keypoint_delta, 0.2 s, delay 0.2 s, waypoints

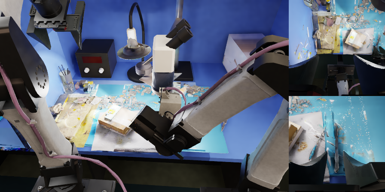R 53 524 448, 8 50 86, 99 3 -10, 38. L -233 239 536, 4 87 49, 100 -1 -6, 87. Camera 548, -2 63 77, 100 3 0

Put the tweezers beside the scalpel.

R503504501509502499500498499 L500500500
